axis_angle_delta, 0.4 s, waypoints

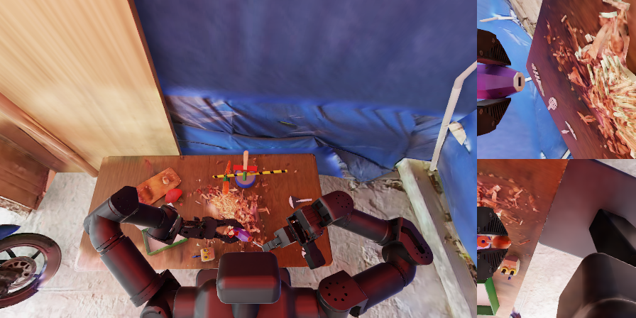R 176 -89 282, -17 43 -89, -35 82 46, 17. L 259 16 153, -7 -90 -44, 87 -27 41, 44. Camera 64 8 1268, 45 1 -90, -1 -100 -1

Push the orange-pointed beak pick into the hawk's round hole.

right position: 0.6 0.6 -0.6; rotation: 0.60 -0.73 -0.32 1.3; gripper: 0.0
left position: 0.0 0.0 0.0; rotation: 0.55 0.81 -0.20 0.2; gripper: 0.0
